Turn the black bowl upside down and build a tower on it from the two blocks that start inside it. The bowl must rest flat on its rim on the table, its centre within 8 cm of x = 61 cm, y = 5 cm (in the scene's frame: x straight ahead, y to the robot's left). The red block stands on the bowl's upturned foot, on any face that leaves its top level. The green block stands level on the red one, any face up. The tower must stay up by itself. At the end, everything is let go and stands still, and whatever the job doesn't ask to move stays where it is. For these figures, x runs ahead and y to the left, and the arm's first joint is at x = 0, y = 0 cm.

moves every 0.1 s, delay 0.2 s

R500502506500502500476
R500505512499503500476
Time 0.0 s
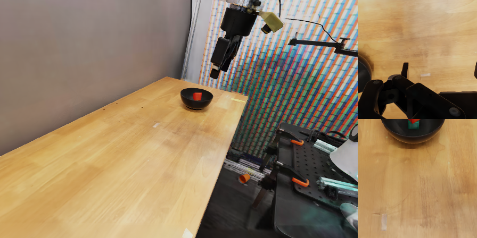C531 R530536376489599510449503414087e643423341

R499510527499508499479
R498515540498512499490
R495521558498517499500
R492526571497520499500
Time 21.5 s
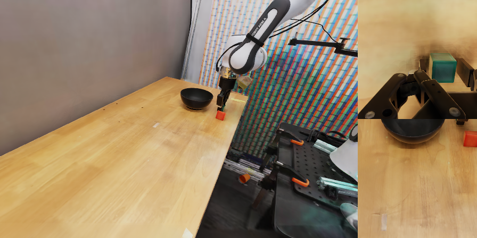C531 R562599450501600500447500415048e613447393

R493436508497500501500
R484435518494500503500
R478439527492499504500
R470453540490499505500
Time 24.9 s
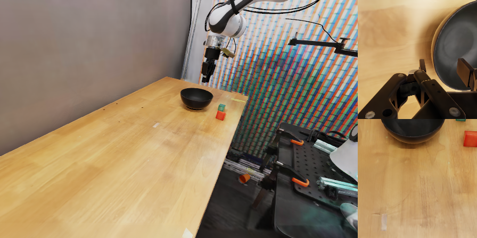C531 R541574476489598482449478417048e614456403

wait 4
R498506499
R498512498
R496525495
R494536494
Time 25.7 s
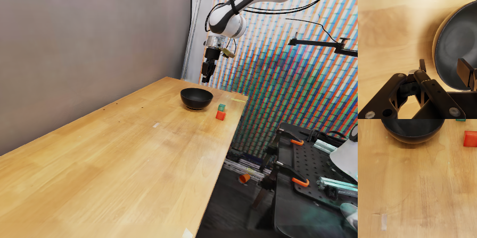C531 R541574476489598482448479417048e614456403

R493541494
R493541495
R494531498
R495521501
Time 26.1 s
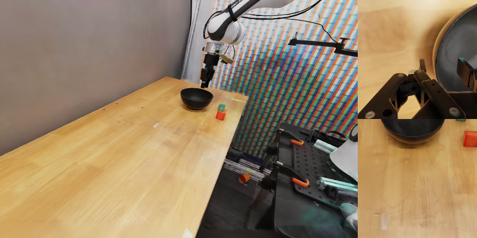C531 R540582474489598482449479417048e612458404

R496511503
R496505504
R496503504
R496503504
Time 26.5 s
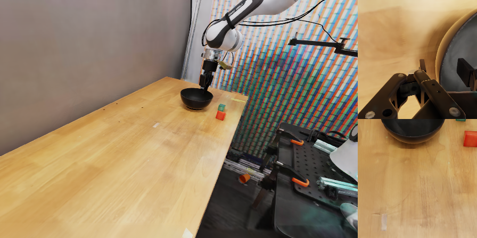C531 R540588473489598482448479417048e611461406

R496503504
R497503503
R497503502
R499502501
hold
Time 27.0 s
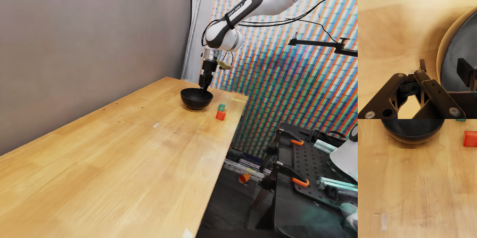C531 R539589473489598482449479417048e611462406

hold
hold
hold
hold
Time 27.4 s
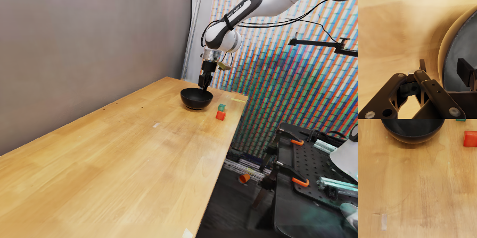C531 R538589474489598482448479417048e611463406

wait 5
R501499499500499499460
R501499499500500499460
R500499499500500500460
R499498500500500500465
R499498500500500500475
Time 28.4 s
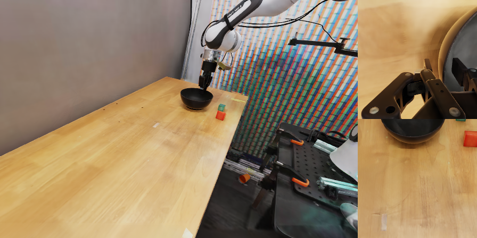C531 R539589474489598482448479417030e611463406

R500498500500500500485
R500496499501500500495
R500493499
R498482494506500496500
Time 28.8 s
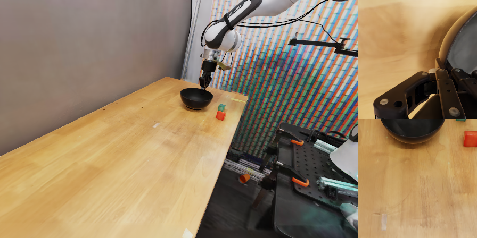C531 R539589474489598482448479417004e610462406

R496473490510500494496
R493462480518500489496
R492454473525500486496
R491453466530500483496
R492455462533500483496
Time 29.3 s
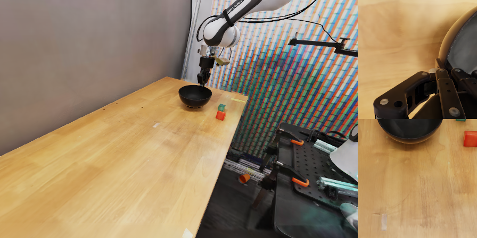C531 R536583472497600492448492415004e608458400

R493460461533500483496
R494466463533500483496
R496472465533500483496
R496474467532500482496
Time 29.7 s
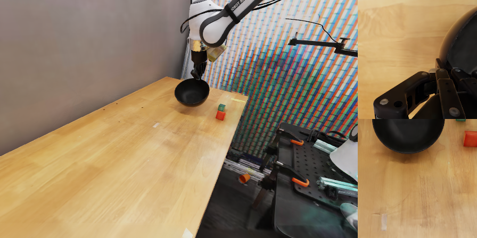C531 R530571464516596522450527418004e601448384

R495477468532500482496
R493478469532500481496
R490482471532500481496
R486487473533500480496
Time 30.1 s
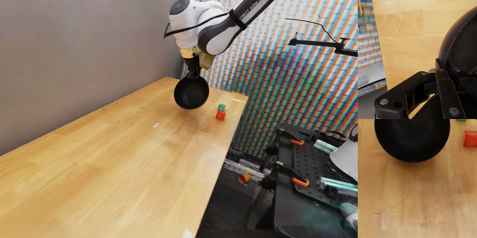C531 R527560451535575556461566436004e593446367

R482493475533500480496
R480497475533500479496
R478502475533500479496
R477505475533500479496
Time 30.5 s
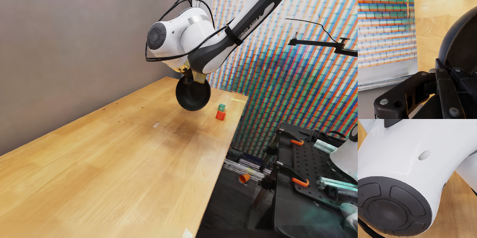C531 R524553440548543576477590463004e584453355

R478510476532500480496
R478514477530500480496
R482520483524500484496
R484523488519501487496
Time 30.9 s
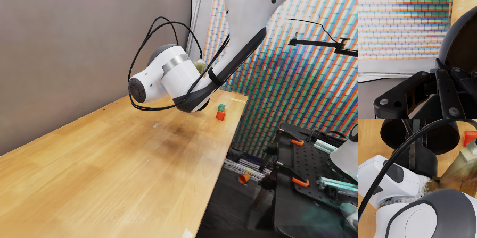C531 R520552431552510585494599492004e573469346

R489523495512501491496
R492521500506502494496
R495517503502502496496
R496512504500502497496
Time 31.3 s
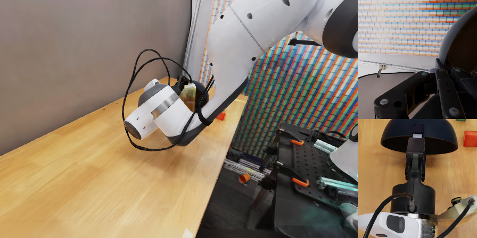C531 R516557425551483584507599516004e566490340

R498509503499502497496
R500508503498502497496
R501508503497502497496
R502508503497502497496
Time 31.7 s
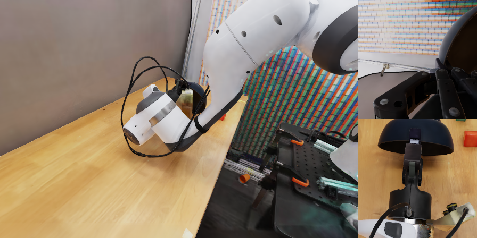C531 R514559425551480584507598519004e565496340

R503508503497502496496
R503508504497502496496
R503508504497502497496
R502506503498502498496
R501504502
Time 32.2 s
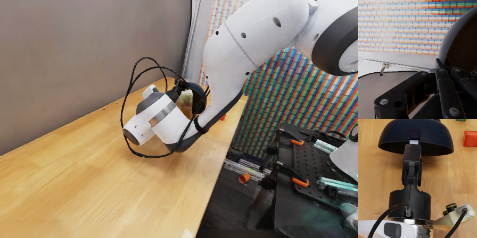C531 R515560425551480584509598518004e565497340

R501503500
R501503499
R501503499
R501503499
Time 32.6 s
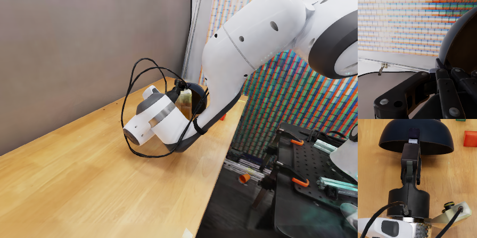C531 R515561426551480583511598517004e565498340

R501503499
R501503499
R501503499
R501503499
R501503499
R501503499
R500504497499500500514
R499505495498500501511
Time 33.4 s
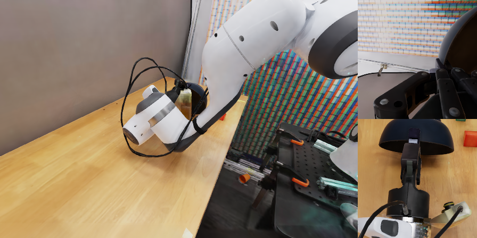C531 R515561426552480583511598517004e565498340

R497507491497500501510
R492504489497499502500
R490505486496499503500
R490506484496499503500
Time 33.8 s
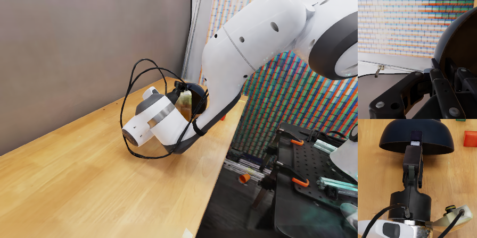C531 R515563424553482583510598515015e565498340

R489506484496499503500
R489504485496499502500
R490501489498499502500
R491498493
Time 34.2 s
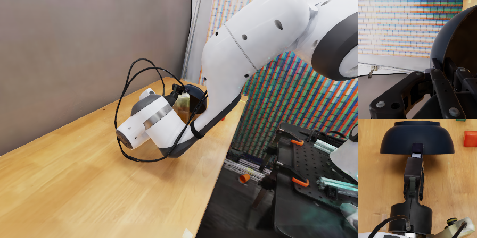C531 R513566419554489584507599509014e565499339

R493496497
R495495499
R496495499
R496495499
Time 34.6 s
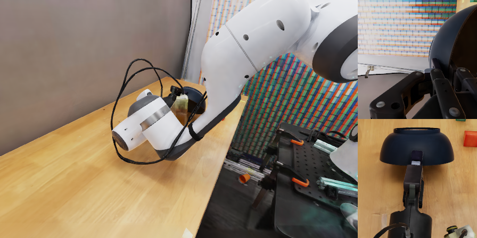C531 R511567417554491584505600507014e565499339

R496495499
R496494499
R497495499
R497495500
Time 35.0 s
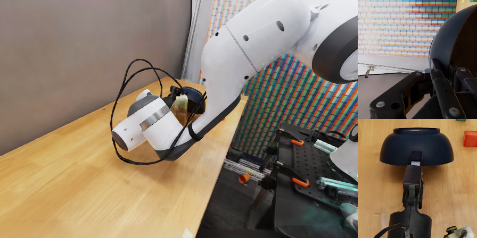C531 R511567417553491584505600507015e565500339

R498495500
R499496500
R500496500
R500496500
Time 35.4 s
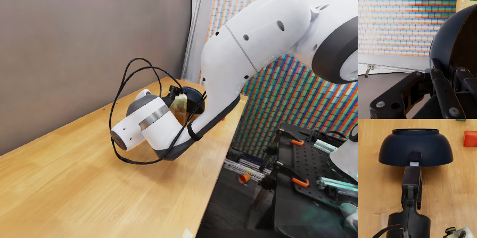C531 R510567417553492584504600507014e565500339

R500497501
R499497501
R499498501
hold
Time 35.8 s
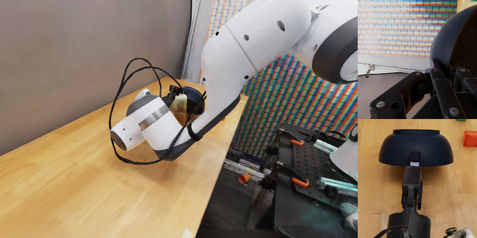C531 R511566416553491584505600508014e565500339

hold
hold
hold
R500500500499499500540
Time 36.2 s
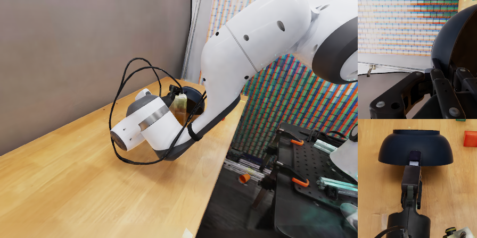C531 R510566416553490584505600508014e565500339

R500500499499500500540
R499500497498500501540
R498500496497500501540
R498501495496500502540
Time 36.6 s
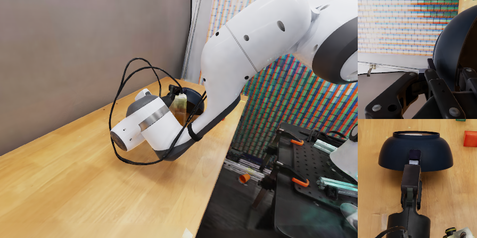C531 R510566416553490584505600508031e565500338

R497502495494500503540
R497504495491500505532
R497507495489500507523
R499511496486501509513
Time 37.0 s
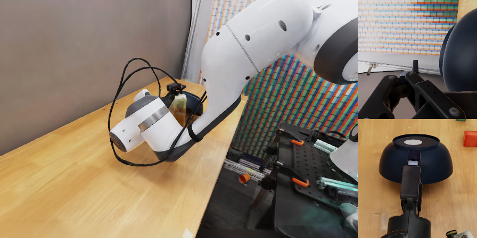C531 R509566415552491585505600508069e565500338

R503514498484502509500
R505518499483502510500
R506520500482502511500
R507522498482502512500
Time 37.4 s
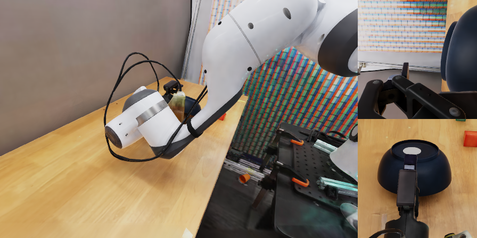C531 R507567414551499586501600501087e565497338

R507523496483502512500
R507524494483503513500
R506524492484503513500
R506524491484503512500
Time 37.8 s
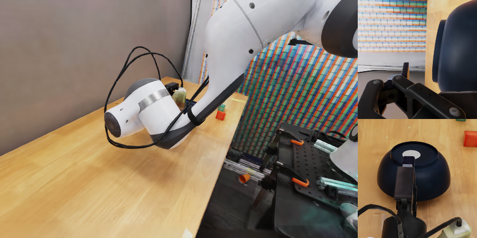C531 R506573414551516585494599485087e566490341

R505523491484503512500
R504522490485503512500
R504521489486503512500
R503519487487503511500
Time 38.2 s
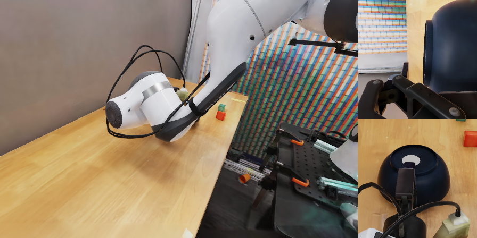C531 R506580413549531582487595472087e567486344

R503518486488503510500
R501515484490504509500
R500513483492504508500
R498510480493504507500
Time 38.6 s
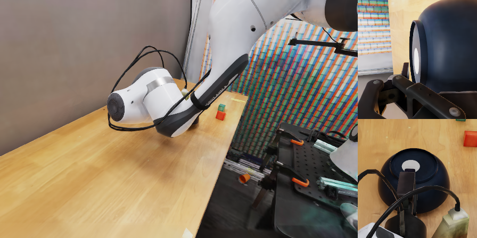C531 R505585412547541579482591464087e567483346

R495507478495503506500
R492504477496503506500
R490502476497504505500
R488497475497504505500
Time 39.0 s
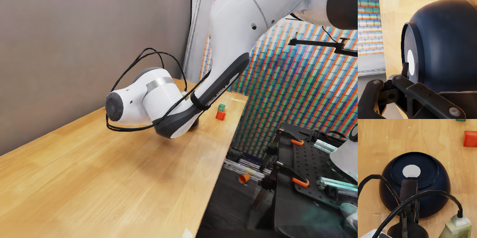C531 R504588407546546576479589459087e567483346

R488493474498504504500
R489483475497504504500
R490474477495504505500
R493464481492504506500
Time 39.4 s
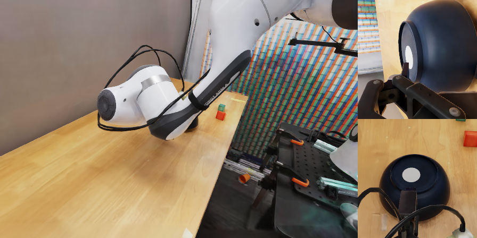C531 R500586401544548576477588458087e567483344

R497455485488504507500
R501458489488504506500
R507465492488503505500
R510481494491503504500
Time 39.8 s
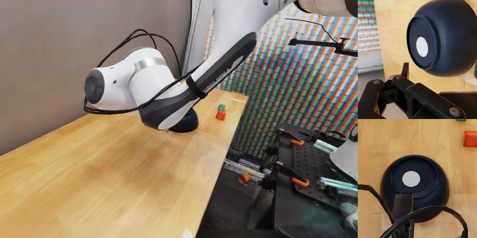C531 R495577397542553573473585454087e569478343

R511494494493502503500
R509503494494502502500
R507506494495501502500
R505506494495502502500
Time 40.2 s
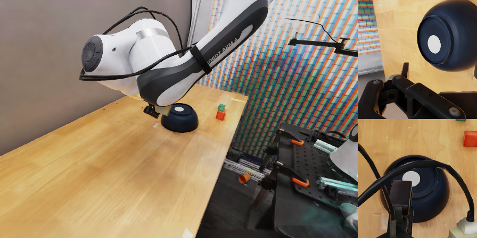C531 R495568397542557570470582451087e572471345

R504504495495502503500
R503501496496502503500
R503499498498501502500
R502498498
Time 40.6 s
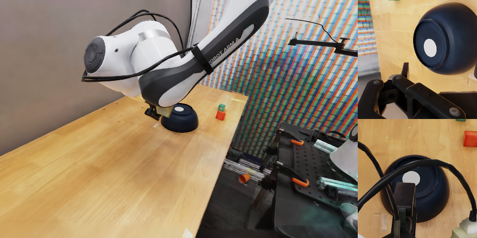C531 R497570396542560568470580449087e572470345

R502500498
hold
hold
hold
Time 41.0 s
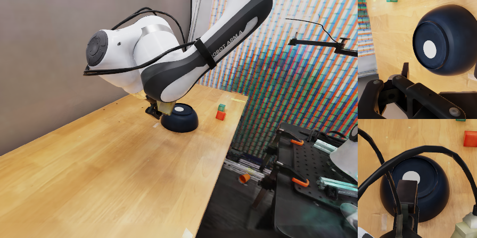C531 R497569395542561567469579447087e573468346

hold
R498500501
R498500501
R498500501
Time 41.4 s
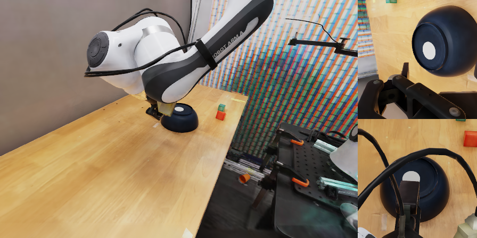C531 R498570395542561567468579448087e573468346

R498500501
R498500501
R503498503498497498477
R507496505496494495477
R520492511491485489480
R533487517486478484490
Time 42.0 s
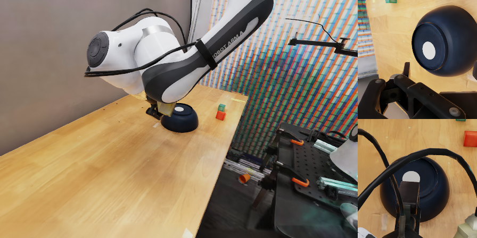C531 R498570395542562567468579447079e574467346

R547482524480470479500
R559480526477465475500
R566483527474461473500
R570488525474459472500
